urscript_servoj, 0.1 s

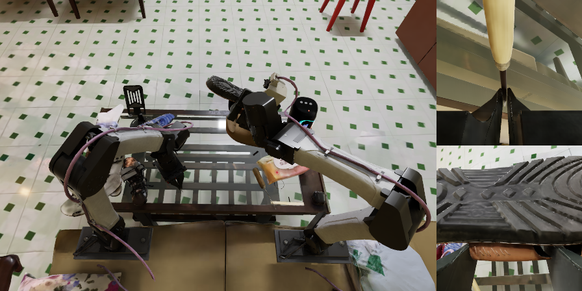R joints 46 75 61 -12 36 46, 334 -80 349, 93 11 -36, -7 -89 -46, 68. L joints -32 99 53 -45 5 -68, 192 132 107, -6 -6 -100, 58 -82 1, 5. Camera -177 0 948, 54 -1 -84, 1 -100 2
servoj([0.8000, 1.3158, 1.0603, -0.2036, 0.6220, 0.7950]) # right
rq_move(55) # right
servoj([-0.5671, 1.7311, 0.9261, -0.7840, 0.0847, -1.1822]) # left
rq_move(242) # left

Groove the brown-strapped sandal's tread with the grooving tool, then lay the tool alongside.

rq_move(175) # right
servoj([-0.5491, 1.6453, 1.0386, -0.8879, 0.1067, -1.0745]) # left
rq_move(255) # left
